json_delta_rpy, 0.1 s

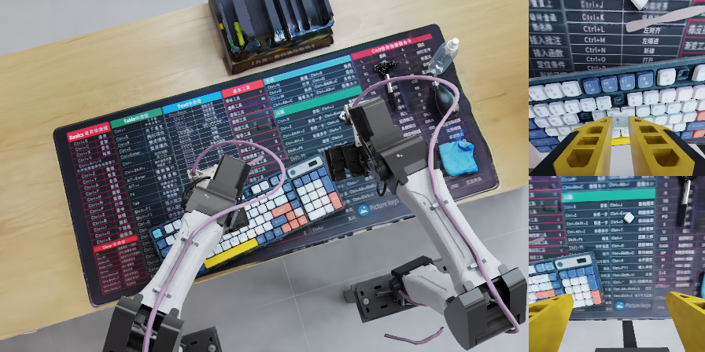R 271 -219 141, 31 0 -95, 0 -100 0, 94. L 236 74 58, 8 -1 -100, 4 -100 2, 16. Camera 53 43 1223, 21 -7 -98, -28 -96 0

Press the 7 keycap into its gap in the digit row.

{"left": {"position": {"x": 0.0, "y": 0.3, "z": -2.1}, "rotation": {"roll": 0.1, "pitch": -0.2, "yaw": -0.1}, "grip": 0.13}}
